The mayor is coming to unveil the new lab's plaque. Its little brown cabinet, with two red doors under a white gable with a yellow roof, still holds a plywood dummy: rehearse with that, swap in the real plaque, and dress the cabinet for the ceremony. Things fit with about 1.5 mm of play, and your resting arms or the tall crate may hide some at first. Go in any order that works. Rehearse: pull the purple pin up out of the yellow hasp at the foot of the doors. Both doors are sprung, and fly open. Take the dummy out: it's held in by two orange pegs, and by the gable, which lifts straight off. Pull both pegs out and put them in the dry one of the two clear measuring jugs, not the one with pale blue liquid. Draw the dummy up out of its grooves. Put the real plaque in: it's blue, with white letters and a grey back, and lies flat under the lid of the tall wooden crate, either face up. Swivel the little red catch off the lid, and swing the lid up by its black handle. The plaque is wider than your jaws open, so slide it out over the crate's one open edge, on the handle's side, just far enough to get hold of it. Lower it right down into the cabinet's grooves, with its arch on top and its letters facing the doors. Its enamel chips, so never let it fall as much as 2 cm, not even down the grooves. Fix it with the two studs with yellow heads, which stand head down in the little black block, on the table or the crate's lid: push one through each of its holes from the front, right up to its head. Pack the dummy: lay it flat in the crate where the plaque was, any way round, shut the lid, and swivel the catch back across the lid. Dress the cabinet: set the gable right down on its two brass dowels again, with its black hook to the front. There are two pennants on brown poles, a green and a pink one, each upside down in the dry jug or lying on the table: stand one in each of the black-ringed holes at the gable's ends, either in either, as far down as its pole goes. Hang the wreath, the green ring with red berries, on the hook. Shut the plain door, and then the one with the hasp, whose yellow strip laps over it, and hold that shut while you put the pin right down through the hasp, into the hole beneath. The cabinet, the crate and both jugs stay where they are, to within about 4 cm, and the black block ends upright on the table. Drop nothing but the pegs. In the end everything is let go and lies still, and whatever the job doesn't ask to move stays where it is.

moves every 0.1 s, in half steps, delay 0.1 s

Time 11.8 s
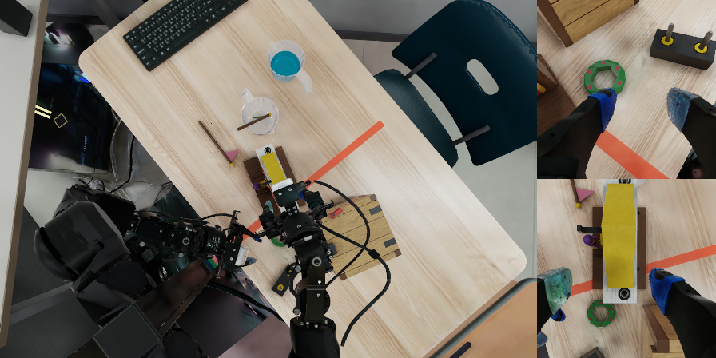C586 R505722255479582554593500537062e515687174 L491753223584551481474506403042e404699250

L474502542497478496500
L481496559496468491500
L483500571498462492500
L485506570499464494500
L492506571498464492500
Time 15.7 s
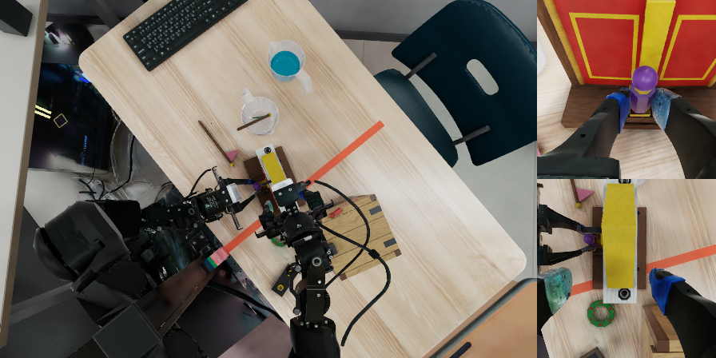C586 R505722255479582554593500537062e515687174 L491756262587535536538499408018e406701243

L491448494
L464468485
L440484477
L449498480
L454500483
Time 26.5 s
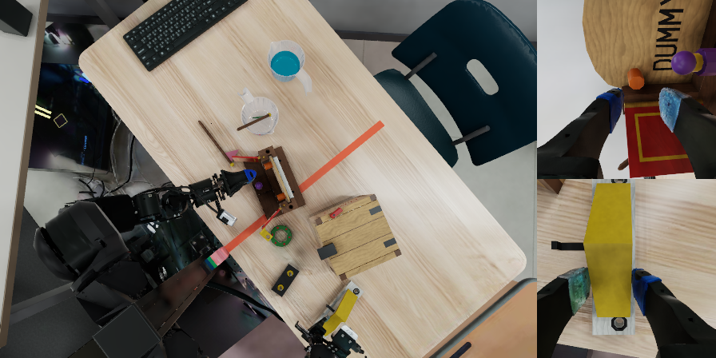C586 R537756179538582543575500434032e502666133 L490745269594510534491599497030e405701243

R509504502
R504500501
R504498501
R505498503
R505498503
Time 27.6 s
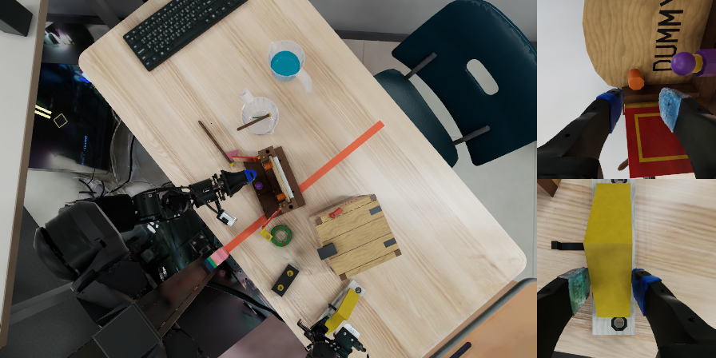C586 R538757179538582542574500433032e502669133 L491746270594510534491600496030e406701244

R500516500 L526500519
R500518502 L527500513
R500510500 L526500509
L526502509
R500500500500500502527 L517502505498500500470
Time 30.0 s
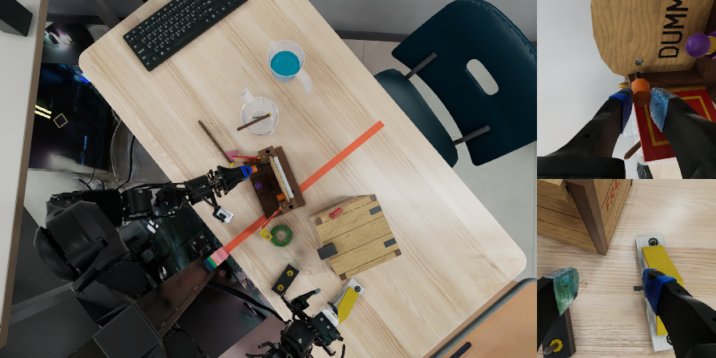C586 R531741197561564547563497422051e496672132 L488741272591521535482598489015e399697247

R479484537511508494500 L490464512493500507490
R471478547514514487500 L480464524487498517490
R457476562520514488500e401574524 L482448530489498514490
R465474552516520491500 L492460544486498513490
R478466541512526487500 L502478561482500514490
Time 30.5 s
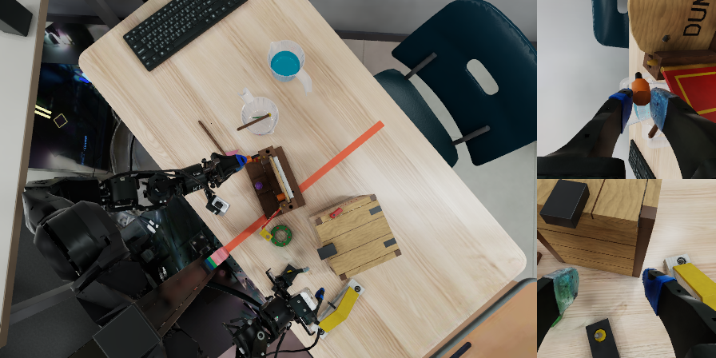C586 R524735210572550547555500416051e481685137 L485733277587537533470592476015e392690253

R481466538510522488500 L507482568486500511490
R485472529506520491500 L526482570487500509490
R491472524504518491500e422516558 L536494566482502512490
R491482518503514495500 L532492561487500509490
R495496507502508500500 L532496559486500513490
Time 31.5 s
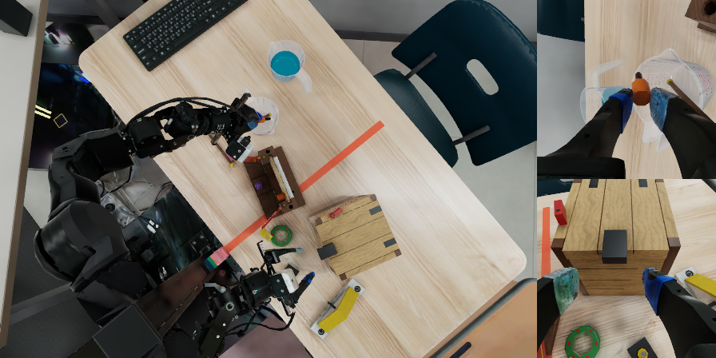C586 R520726219586538535538501407051e451694154 L493736300571568515446567449015e407691270

Re474494515 L508512519490500512490e526478538
R499502496 L498516521495500515490
L497514517492500512490
L501512514494500509490
L502508508495500507490e514482522
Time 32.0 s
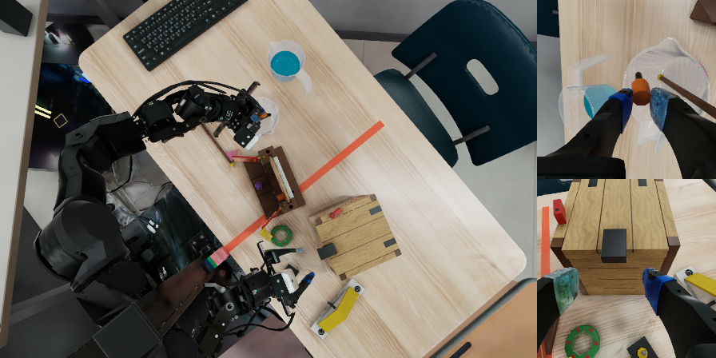C586 R520726219586538535538501407051e449694155 L494740304563577508439555443015e414688276

L501508506495500507490e513478524
L494510513498500511490
L495510515496498509490
L500504508
hold
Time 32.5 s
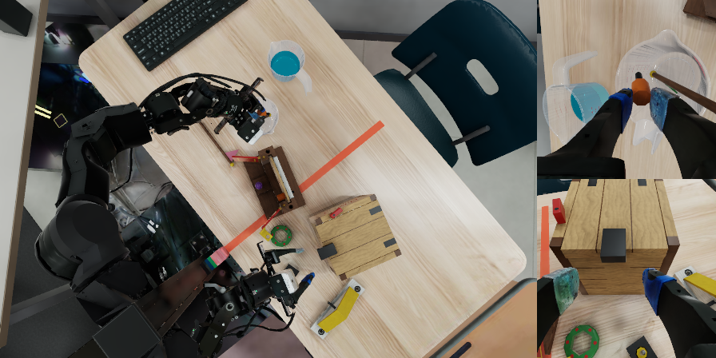C586 R520726219586538535538501407051e449694156 L494742305557582504436547440015e417685279

hold
hold
hold
R516512507 L500500502502500500526
R529524515 L500500502502500500526
R538528517500498498500 L500500500500502500520
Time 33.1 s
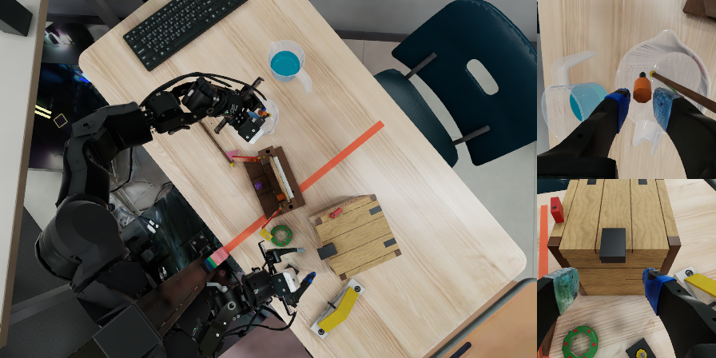C586 R522728220586538535538501407051e450694156 L494742305557582503436547440028e418685280

R538528517 Le499482515
R524516509500500498470 Le498482513
R509502504500500498470 L493500507
R502498502500500500483
R502498500500500500495
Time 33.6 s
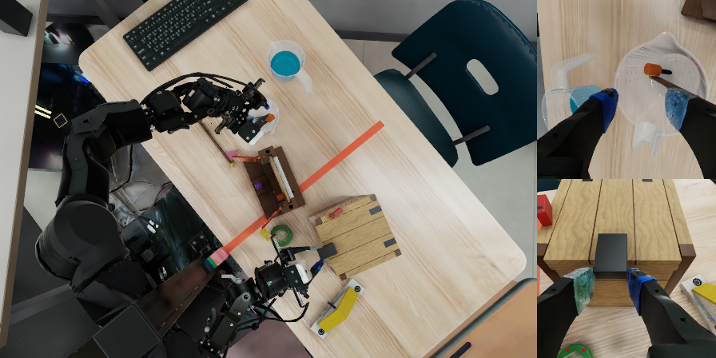C586 R527732222585538536539500408026e454698160 L494742305557582503435547441040e418683281

R500500500500500500495
R500500500500500500494
R500500502500500500504 L514478499507500495490
L529454500514500489490
L539436490520502480494
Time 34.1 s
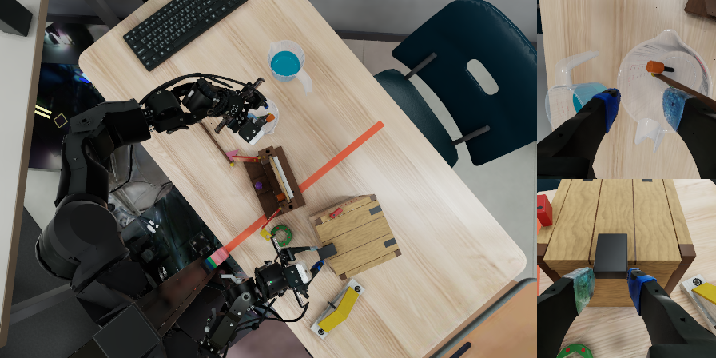C586 R527732222585538536538500408026e454698160 L495740305558581506436550442033e417682281

L538432486526502476500e481480508
L521460484516504487500e488478511
R504470501499500504500 L506480468516506489500
R509440502498500509500 L504478460523502481500
R509446504 L500490457512504489500
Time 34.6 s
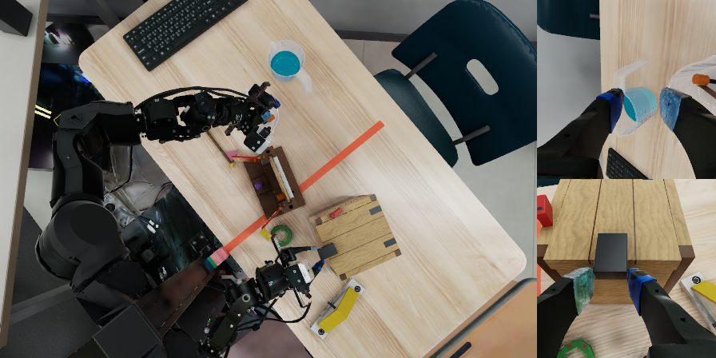C586 R527730222583543535539500408027e455698160 L502727303571567521447571454030e413680282

R516442507500500500500 L492504449509506492500
R522430510496500503500 L488502447518502486500
R527422511500500500500 L485510436514504487500
R535420513501500496500 L482514428512506487500
R538424517500500500500 L479512427514504487500
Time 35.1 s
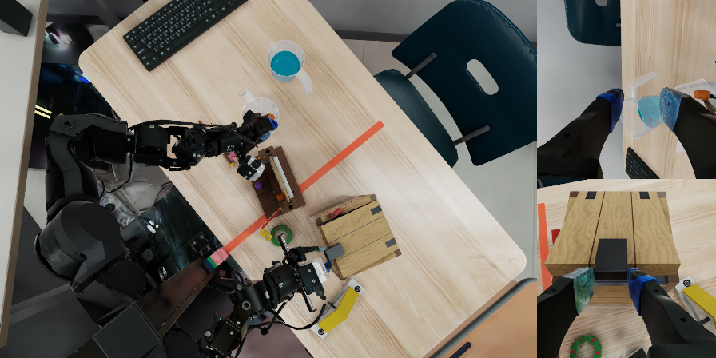C586 R530718224579552532538500407026e460701163 L501725292580553529456584467030e408681279

R542424518502500498500 L479516423510504490500
R547432519502500500500 L482518420512504487500
R547442521499498504500 L484518418513504485500
R547444521498498502500e583504549 L484522418510504488500
R551452520499500504500e589494546 L487530423509504486500
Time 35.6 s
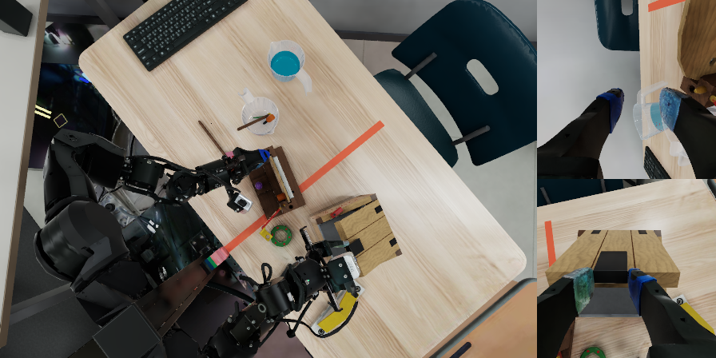C586 R541702228575558531538500408027e476704177 L497726274587534535470594485030e405687272

R558454525497500505500 L489538427513502485500
R554462524497500505500 L487542435513502491500
R554472524497498505500 L493550442510502490500
R558474525497498507500 L496560450514500487500
R556478526498500509500e547470544 L497566452512500489500
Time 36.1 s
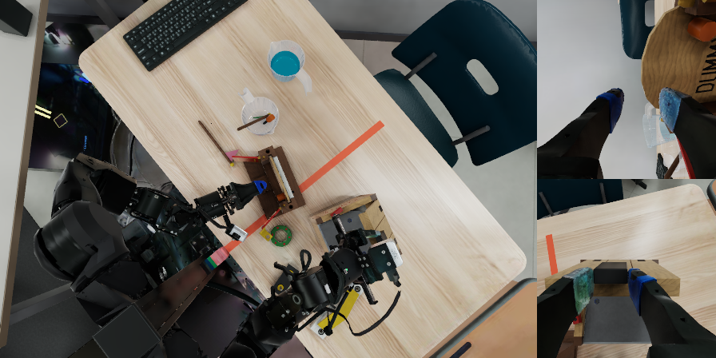C586 R555694234571564530538500408027e494699188 L496734260592514538485599499030e408696261

R558486527497500507500e548466535 L496560460511502492500
R563492530496498509500e556460524 L498554470511500494500
R558496525495498507500 L497548476509500496500
R558504525497500507500 L499528484
R556508526497500507500 L499512494
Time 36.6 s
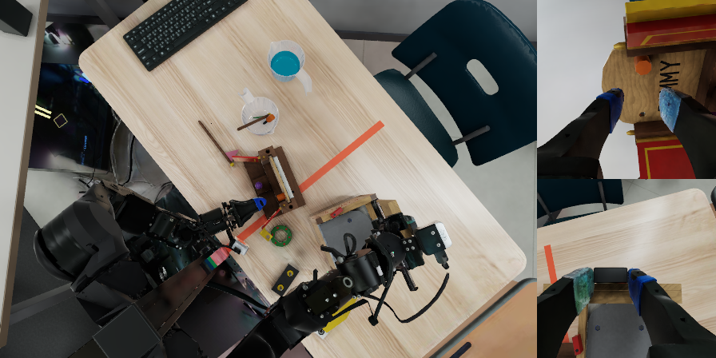C586 R569691240566570527538500407027e506690196 L496746253592505538491599508030e415703251

R549510523496498509500e538462509
R534508518497498507500e531470500
R527510513
R525510511498500502500
R521510512
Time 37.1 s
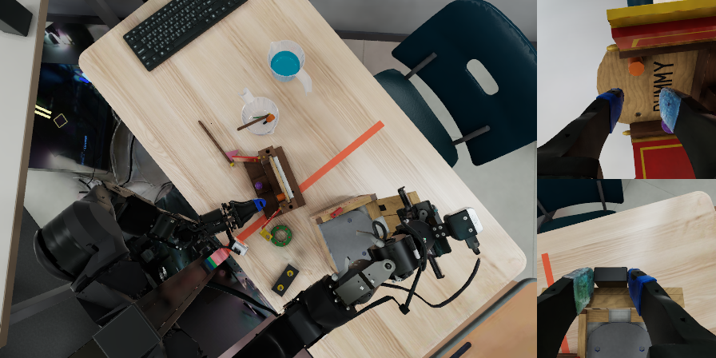C586 R578693243563574526538500407027e512683198 L496746253592505538491599508030e416703251

R518508509
R516508507498500500500
R514508507e515484495
R512508510498498502500e515484495
R514506507
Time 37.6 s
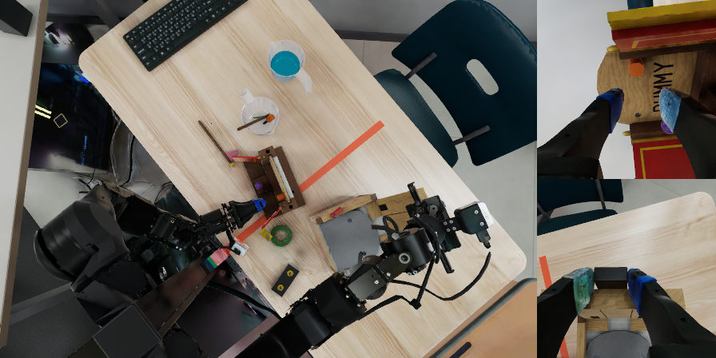C586 R582695245561575525538500408027e514680199 L496746252592505538491599508030e416703251

R511506506
R505504505
R503502504
hold
hold
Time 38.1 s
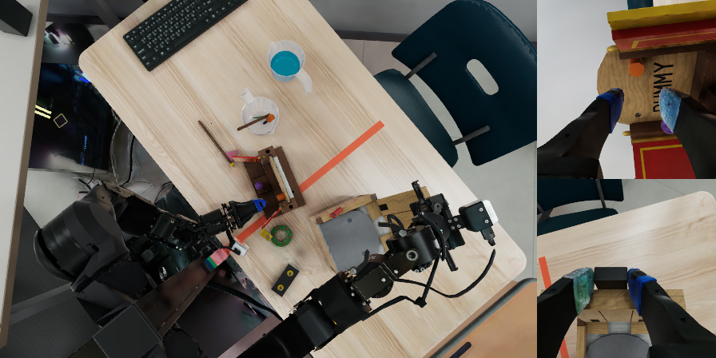C586 R583695246560576525538500408027e516678199 L496746252592505538491599508030e416703251

R500500502500500500523 L516500507
R500500502500500500523 L531498512
R500500502500500500513 L536496517
L532496518
R498480502 L528498517
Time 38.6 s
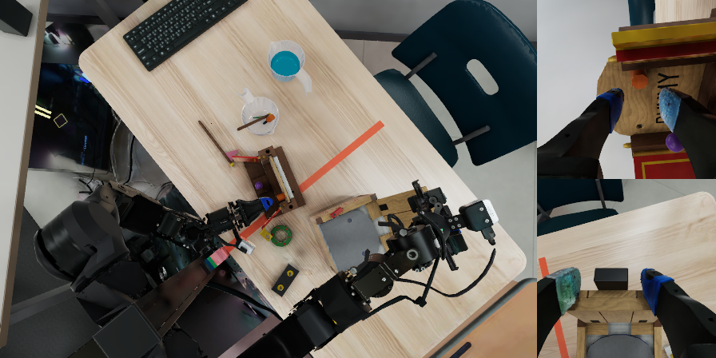C586 R584695246560576525538500408048e516678199 L501746253593505537492599507030e419704251

R498460502 L528496517
R474460491502500498460e509502482 L519498513500500500470
R446474476500500500460e501526465 L508498511500500500470
R436484468498500500467 L502500508500500500484
R464488483500500498487 L502498508502498500486
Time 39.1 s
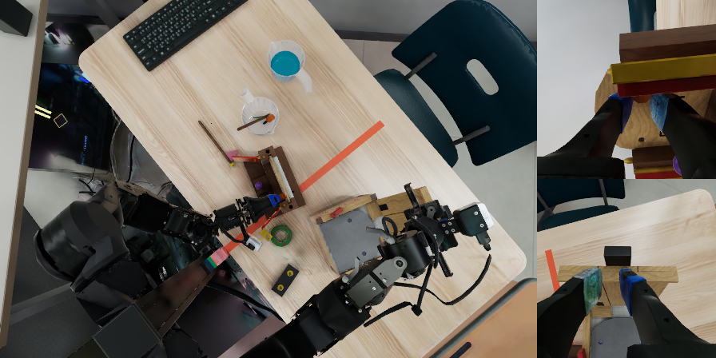C586 R576689244559577526539501408007e517679196 L505745255593505536492599506015e422704251

R482522483496500499500 L501500506502498500486
R477556488497500507500 L502500508500498500486
R473574485496500511500 L501500506
R484546489497500507500 L501500506
R486544491497502507500 L501500506
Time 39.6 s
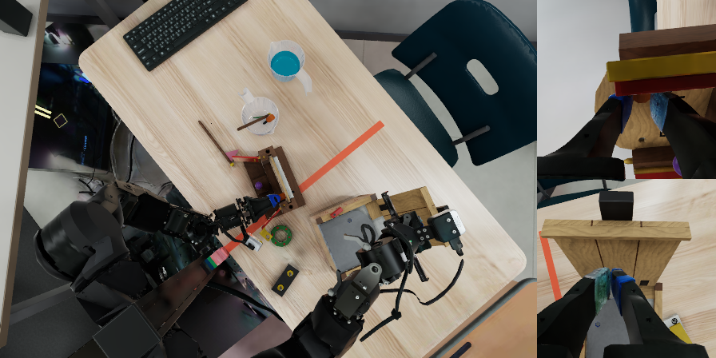C586 R569698241556579524540500408000e516683188 L505745255593505536492599507015e422704251

R486556491497502507500 L501500506
R479576488496502511500 L501500506
R484552491498500509500e474528501 L501500506
R484550491497500507500e472526503 L490500500
R482562491498502509500 L479500496
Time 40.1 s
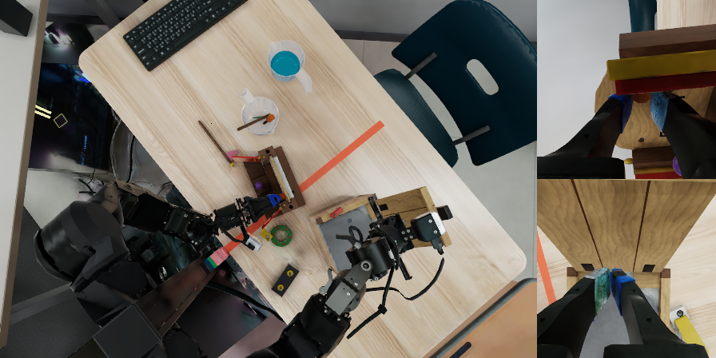C586 R566710239552583522540500408000e511689186 L505745255593505536492599507015e421704251

R477576488496502511500 L470498492
R486552489498502509500 L474502493
R486552489498502509500 L464496491498500502490
R484560491498502509500 L449490490496500503490
R484550491496500509500e476516505 L458494494
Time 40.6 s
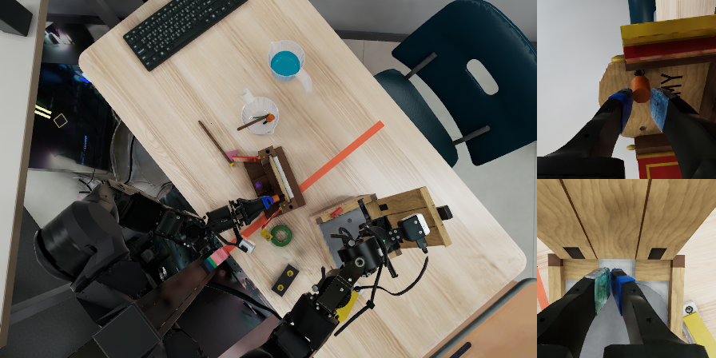C586 R562724237547586520539500408000e507693185 L499744254593506537491599507015e417703253

R493522493e483510507 L476478511487502507490
L487454527480504512490
L487438537478504511490
L491444545476502511490
L496452552476502511490e464450546
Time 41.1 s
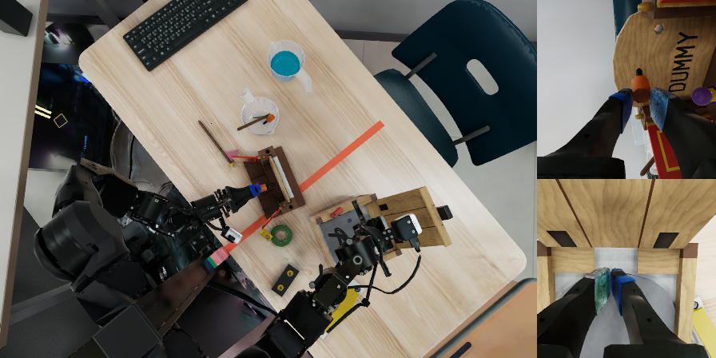C586 R560729237545588519539500408000e504695185 L493737261591521535481598492015e406695263

L500458549483502507490e474460534
L501468555482498510490
L502482559476498515490
L507474558485498509490
L508480560488498511490
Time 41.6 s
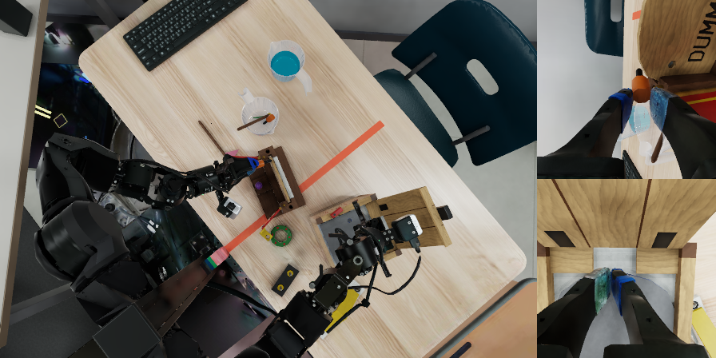C586 R560729236545588519539500408000e504695185 L492732275587540530468590471015e401685273

L505490564481498516490
L507486564486498511490
L505490568486498513490
L501504569480498522490
L502498561491496514490
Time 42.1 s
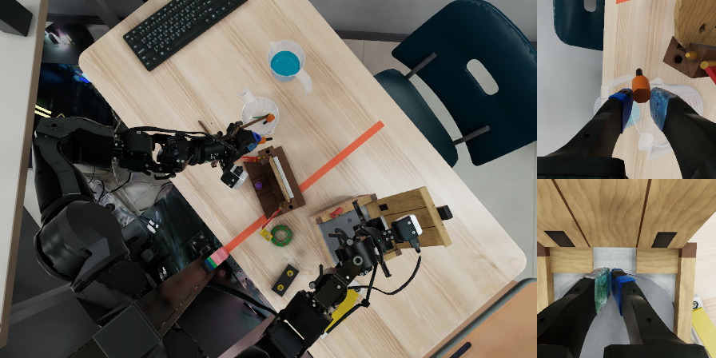C586 R560729236545588519539500408000e504695185 L492732291577561520453575453015e403678279

L501504557488496513490
L496520550477500519490
L500510549486498513490
L503512534489498508490
L500524520484500509490
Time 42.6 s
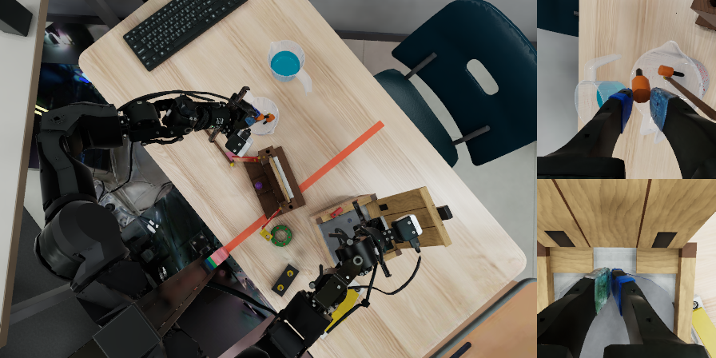C586 R560729236545588519539500408000e504695185 L492734302569571512445562443015e408677282

L496526523485498509490
L496522519489500508490
L498518509493502505490
L497516507495500505490
L497518505493500505490
